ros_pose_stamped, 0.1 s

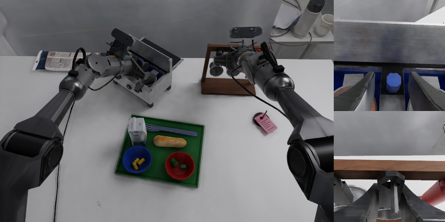R 605 -235 146, 75 -3 -67, -4 -100 0, 20. L 616 70 114, 64 -51 -58, -62 -78 0, 34. Camera 39 -18 722, 54 0 -84, 0 -100 0
right_pose: {position: {x: 0.6048, y: -0.2353, z: 0.1458}, orientation: {x: 0.913, y: -0.016, z: 0.408, w: 0.009}}
right_gripper: {position: 0.0198}
left_pose: {position: {x: 0.6163, y: 0.0701, z: 0.1138}, orientation: {x: 0.839, y: -0.292, z: 0.432, w: 0.152}}
left_gripper: {position: 0.0342}

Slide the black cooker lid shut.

right_pose: {position: {x: 0.6059, y: -0.2371, z: 0.1408}, orientation: {x: 0.913, y: -0.017, z: 0.408, w: 0.009}}
right_gripper: {position: 0.0315}
left_pose: {position: {x: 0.6176, y: 0.0665, z: 0.1129}, orientation: {x: 0.839, y: -0.290, z: 0.436, w: 0.150}}
left_gripper: {position: 0.0336}
